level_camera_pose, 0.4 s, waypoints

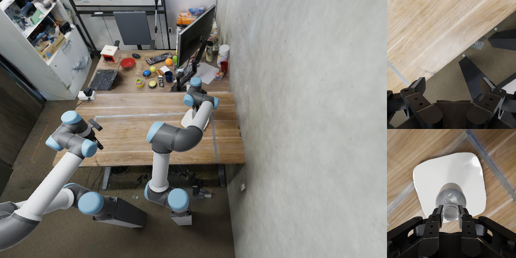R 21 1136 878, 0 100 0, 78 0 -63, 23. L -597 1013 503, 1 100 -2, 79 -2 -61, 85. Camera 1322, 0 85 52, 100 0 0
R505784470500600500578500437023 L351753376501600498579498439085

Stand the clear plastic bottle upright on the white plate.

R505785470500600499578500437000
